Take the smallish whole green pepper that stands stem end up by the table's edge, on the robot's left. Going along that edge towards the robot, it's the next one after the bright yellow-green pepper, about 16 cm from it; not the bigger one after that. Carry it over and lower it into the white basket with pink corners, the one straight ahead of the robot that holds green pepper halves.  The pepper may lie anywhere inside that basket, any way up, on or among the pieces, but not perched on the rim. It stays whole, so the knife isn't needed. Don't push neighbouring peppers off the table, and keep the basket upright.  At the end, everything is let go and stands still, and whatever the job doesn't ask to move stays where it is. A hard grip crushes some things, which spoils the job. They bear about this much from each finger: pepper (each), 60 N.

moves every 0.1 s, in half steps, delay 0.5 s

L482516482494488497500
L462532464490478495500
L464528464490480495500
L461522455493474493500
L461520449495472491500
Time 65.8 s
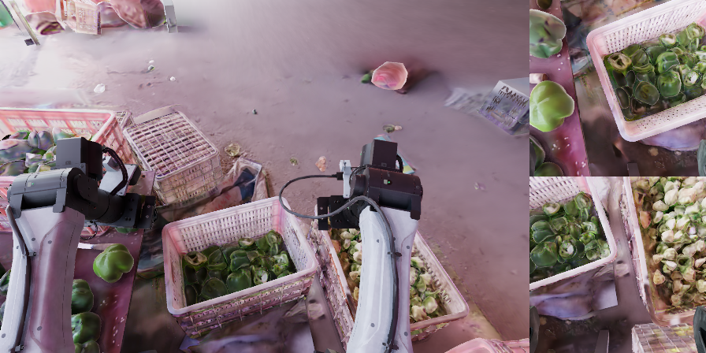C545 R541626340502589546600499498098 L421625341500588548600502497099

L461524447493472491500
L462528446491472489500
L464532446489472489500
L470530446491474489500
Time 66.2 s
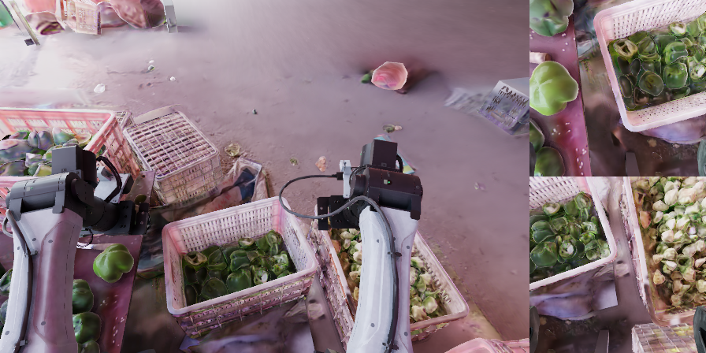C545 R541626340502589546600499498098 L416631338497591542600500506099

L470532444491474489500
L468532442491474487500
L468532444491476489500
L468534446491476489500
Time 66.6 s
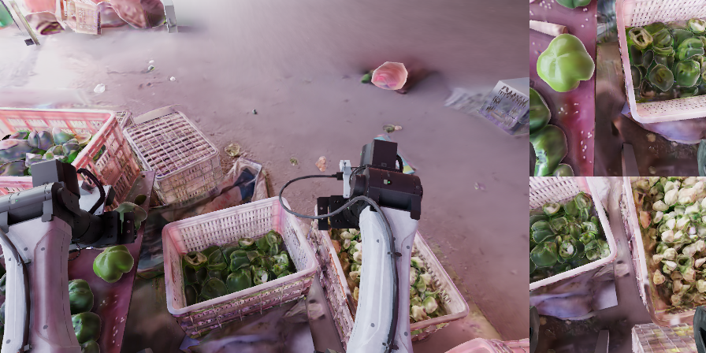C545 R541626340502589546600499498098 L408636331493593537598499521099

L467538448491478489500
L465540450491478489500
L463544454491478489500
L460550457489478491500
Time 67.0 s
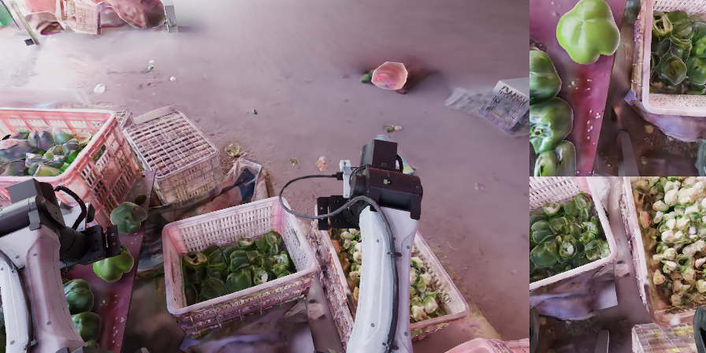C545 R541626340502589546600499498098 L400642323492595529592496539099

L465546466491480491500
L464552466489478491500
L460556463487472493500
L465548468487476493500
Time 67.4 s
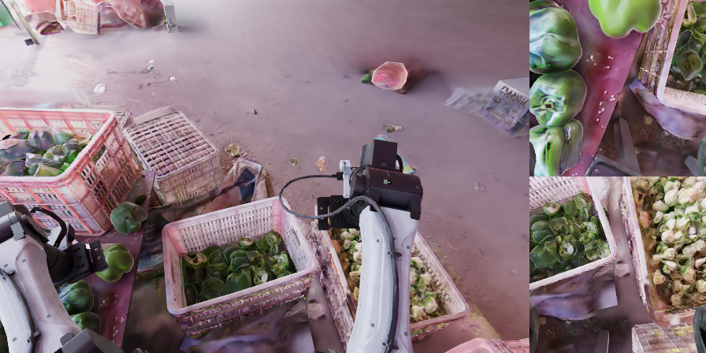C545 R541626340502589546600499498098 L393649314493597521584495554099

L469548468487474493500
L473544473487472495500
L477546471487472495500
L483534476489478495500
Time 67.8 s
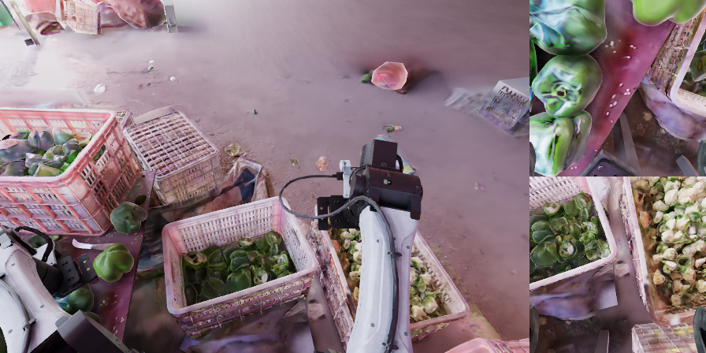C545 R541626340502589546600499498098 L387657309496599516576493565099

L486528480488480497500
L488524481488480497500
L492526481489480495500
L494526481489482495500
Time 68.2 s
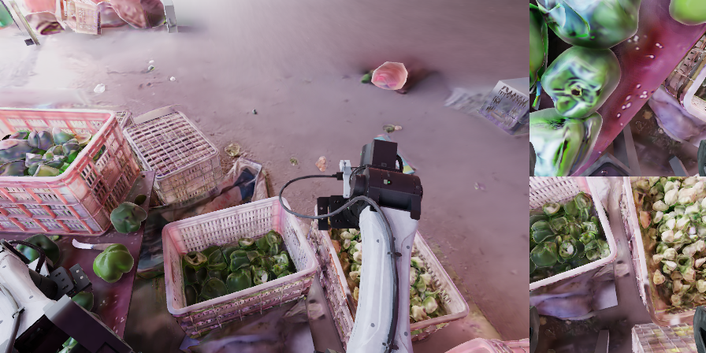C545 R541626340502589546600499498098 L383665305498600510567494574099

L496522481490484495500
L496522481490484495500
L496520481490484495500
L498520482490486495500
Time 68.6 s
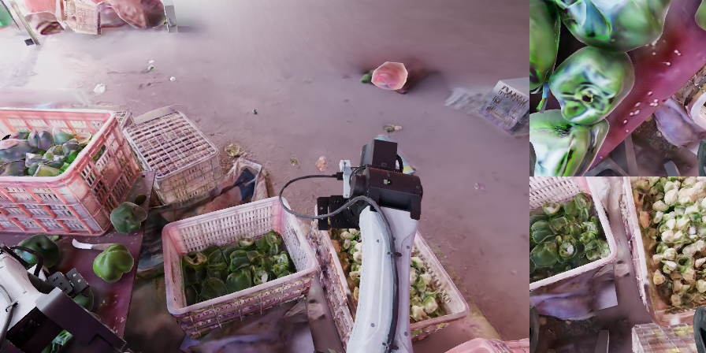C545 R541626340502589546600499498098 L380669304499600506561496579099

L500514484492490495500
L502510484492492495500
L504506486492494497500
L504506486492494497500
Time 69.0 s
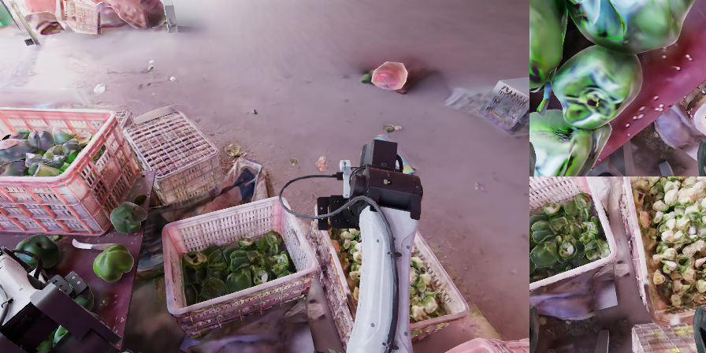C545 R541626340502589546600499498098 L379672303500600504556497583099

L505504487494496495500
L505504487494496495500
L505504489494496495500
L507504489494498495500
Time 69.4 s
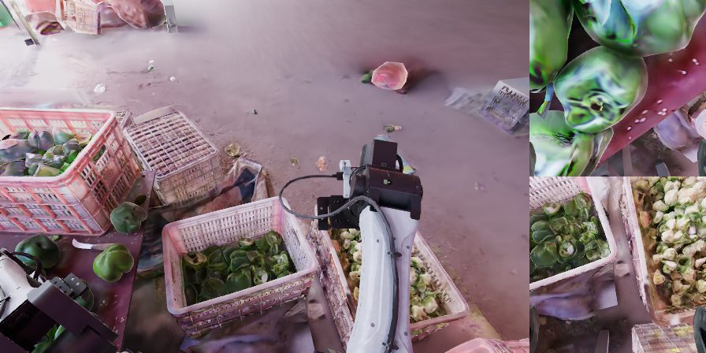C545 R541626340502589546600499498098 L378674302500600503553498585099

L509502491
L509500493
L509500495
L509500495
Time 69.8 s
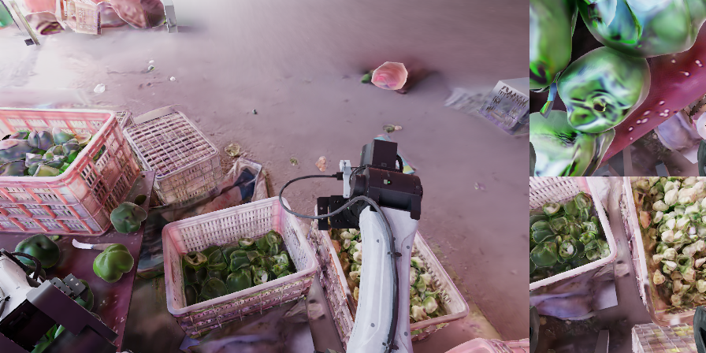C545 R541626340502589546600499498098 L378674302500600502552499585099

L506500497
hold
hold
hold
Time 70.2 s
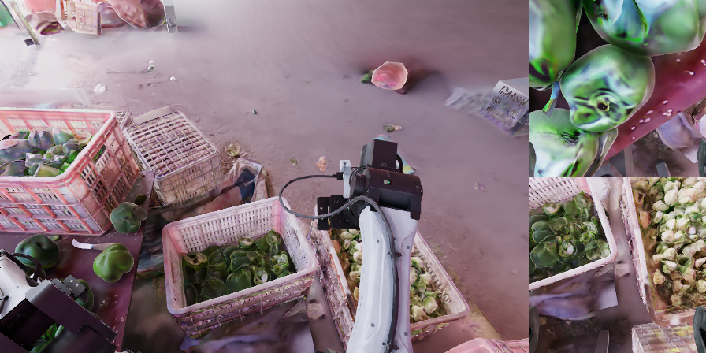C545 R541626340502589546600499498098 L378674301501600501552499586099

hold
hold
L492518499
L486536498500498500500
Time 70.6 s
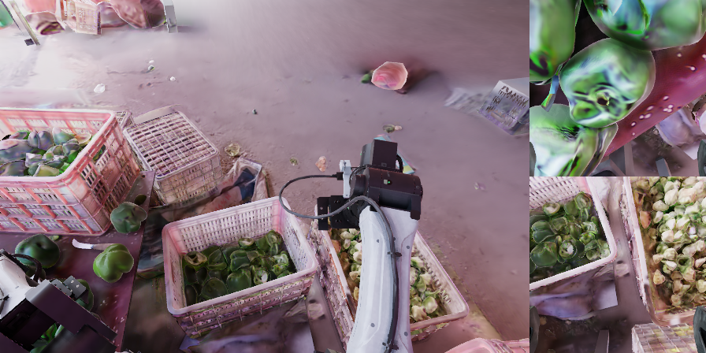C545 R541626340502589546600499498098 L379674301502600500552499586099

L484556500
L479560508503500506500
L474546513507502511500
L470536515507502513500
L468530517507502513500
L474532515507502511500
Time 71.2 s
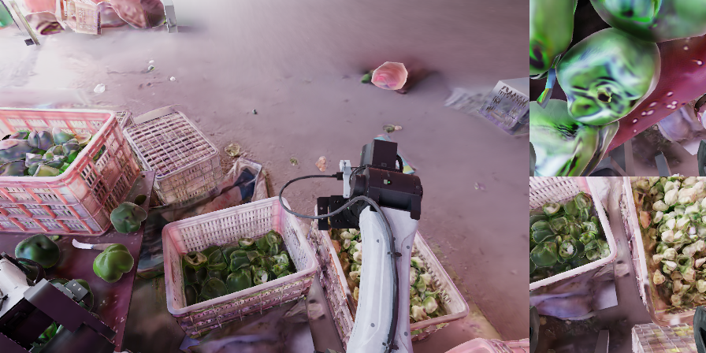C545 R541626340502589546600499498098 L380678299506600498550499586099

L476528514505502511500
L479520512505502509500
L481520510505502507500
L483520510503502506500
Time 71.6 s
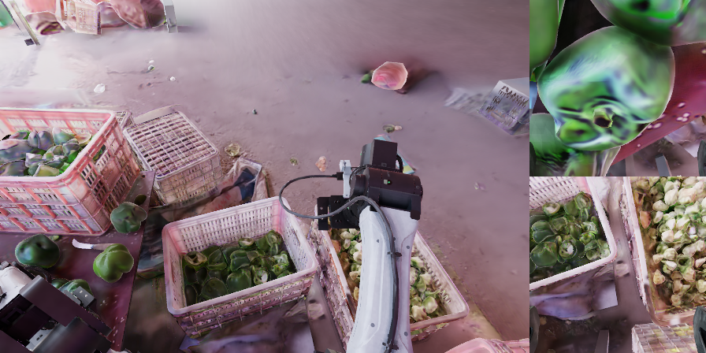C545 R541626340502589546600499498098 L380685298506600497550499587099

L485522508503502506500
L487522509504502504500
L489516507
L491512507
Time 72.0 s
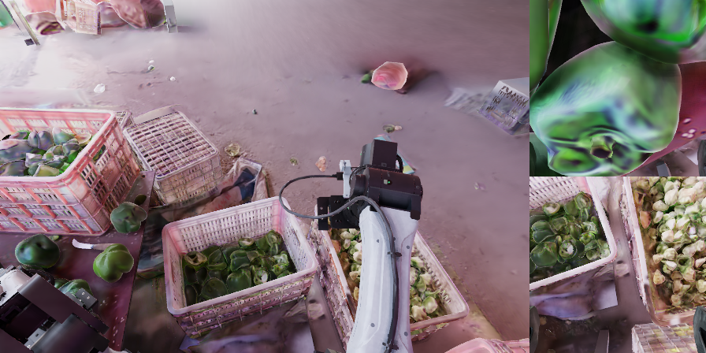C545 R541626340502589546600499498098 L379689299505600498550499587099

L493508505
L493506505
L493506505
L493506505
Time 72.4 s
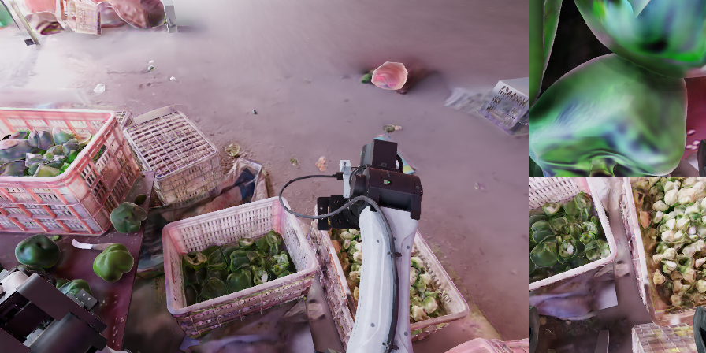C545 R541626340502589546600499498098 L378691299503600499550499587099

L493506505
L495504506
L496500504
L498498504
L498498504
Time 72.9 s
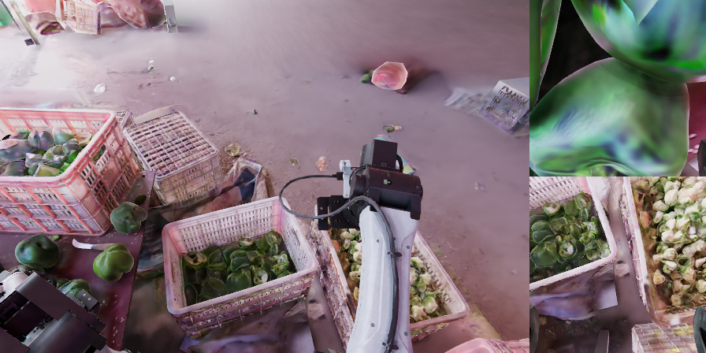C545 R541626340502589546600499498098 L378692300503600499550499587099

hold
hold
hold
hold
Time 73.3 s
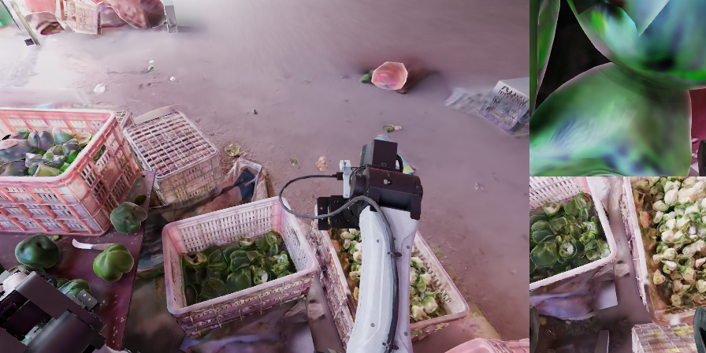C545 R541626340502589546600499498098 L378693300502600499550499586099

hold
L498498502500500502493
L498498500500500502493
L498498500500500502486
L500498502500500500486
L500498502500500500486
L500498502500500500486
L500498502500500500486
L500498502500500500486
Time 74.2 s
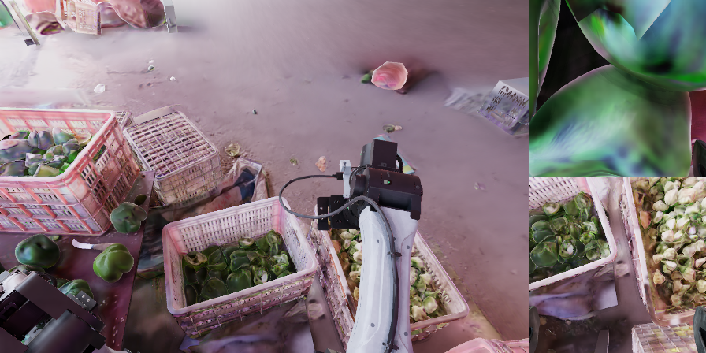C545 R541626340502589546600499498098 L377693300502600499551499586087

hold
hold
L500482502
L500466502
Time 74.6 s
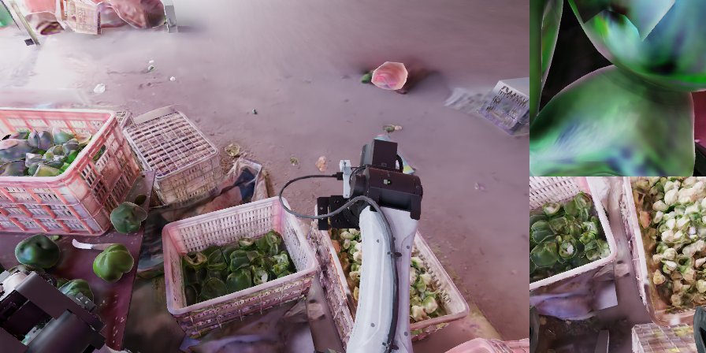C545 R541626340502589546600499498098 L377693300502600499551500586083

L504434504
L506404505
L521382512
L536370520
L535402514
L534442500498494498490
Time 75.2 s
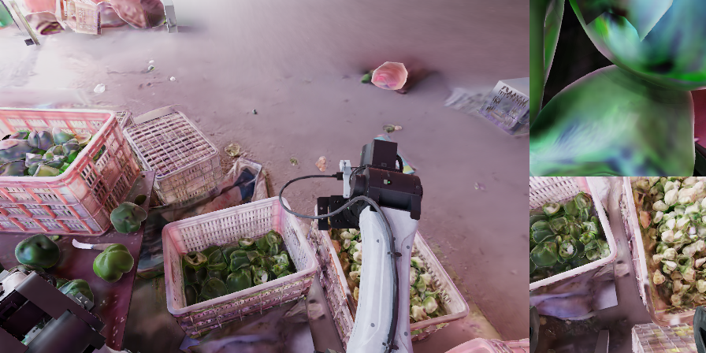C545 R541626340502589546600499498098 L377692300502600499551500586082

L530476485497492494490
L523486488497494494490
L515486492
L513486493
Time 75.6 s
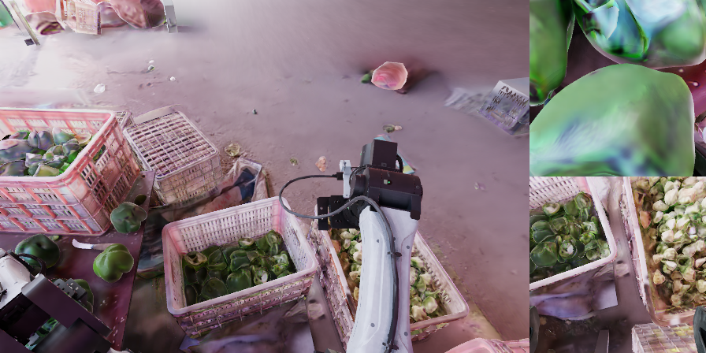C545 R541626340502589546600499498098 L377676304499600500553500585082

L509486495
L504486498
L500490500
L498494502
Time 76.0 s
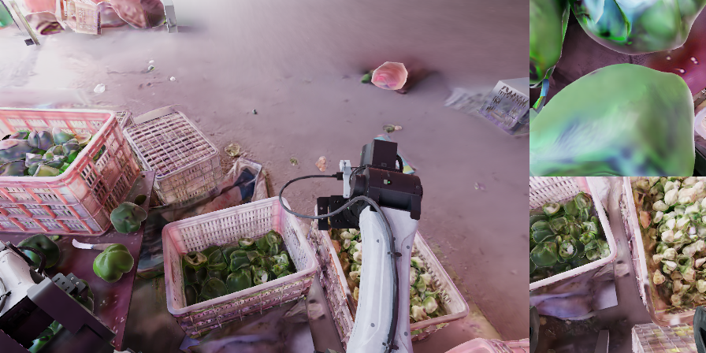C545 R541626340502589546600499498098 L379673304501600499552500585082

L496498502
hold
hold
hold
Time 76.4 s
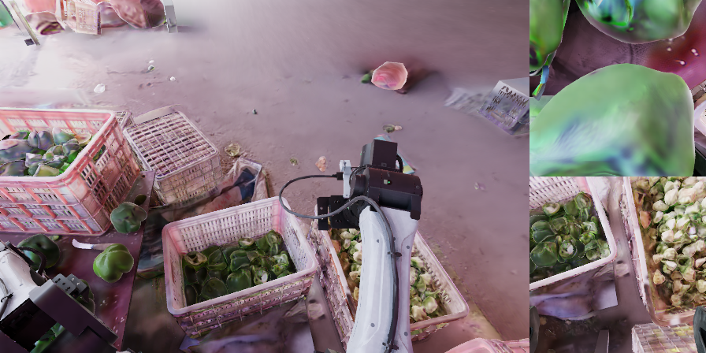C545 R541626340502589546600499498098 L381672303502600498550500586082

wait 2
L522500522502508502490
L544500543502516502490
L544500543502516500490
L552508542500516498490
L556516542498514496490
L569518550498518498490
L555518534498512498490
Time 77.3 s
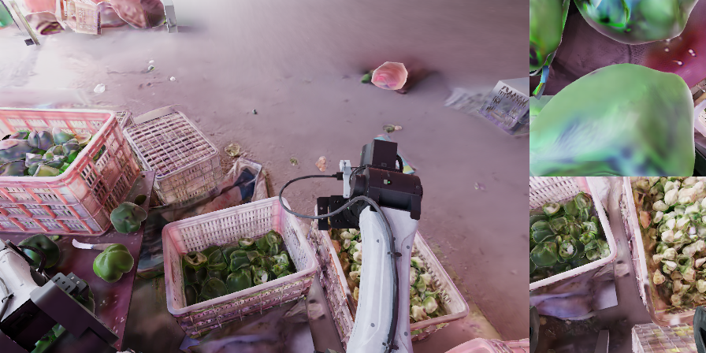C545 R541626340502589546600499498098 L382671304501600499552500585082

L551522534498510498490
L548526541500512498490
L560530555500520498490
L544530543500514500490
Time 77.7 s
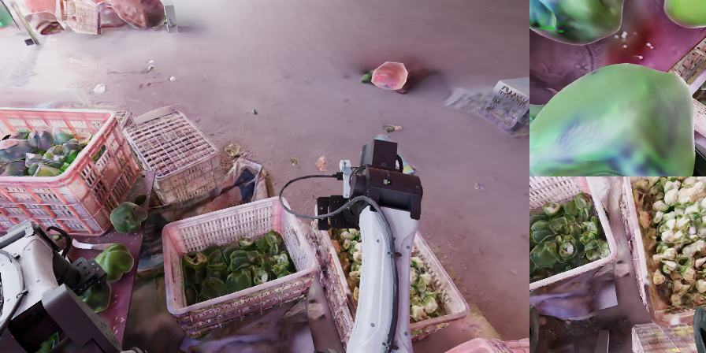C545 R541626340502589546600499498098 L389670313500600501563500578082

L539536545500514500490
L543546551498516498490
L552552562498522498490
L539548551498516500490
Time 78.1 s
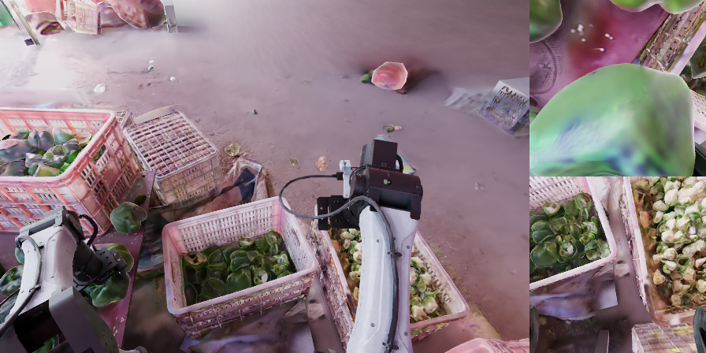C545 R541626340502589546600499498098 L400670321500600501572499569082

L535548552500514500490
L538548556500516500490
L547556568500522500490
L536546556502518500490
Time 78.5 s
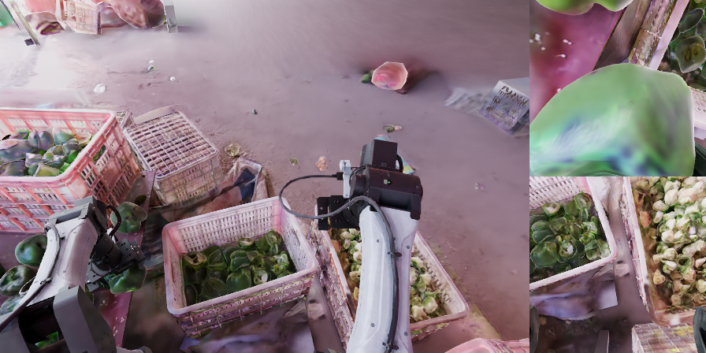C545 R541626340502589546600499498098 L407671327500600502579499562082

L533540562504518502490
L535540570506520503490
L545548581506524503490
L533542564506518503490
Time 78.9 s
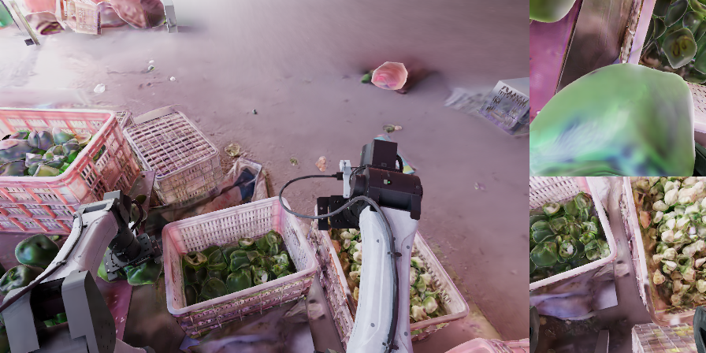C545 R541626340502589546600499498098 L415677335501600500586500550082

L531544562506520501490
L533546566506522503490
L544556577506528503490
L538548560506526503490
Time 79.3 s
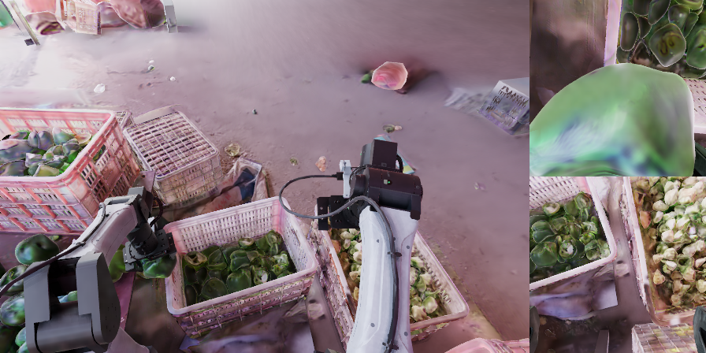C545 R541626340502589546600499498098 L421681342501600500591499542082

L534552558506528503490
L532558558506530503490
L539570569506536503490
L545582567506538503490
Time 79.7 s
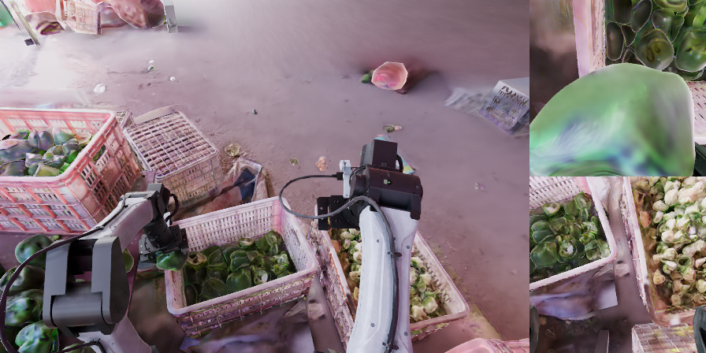C545 R541626340502589546600499498098 L428687351501600501595499531082

L543586565506538503490
L537586562506536503490
L532590560506528501490
L530596554506522501490
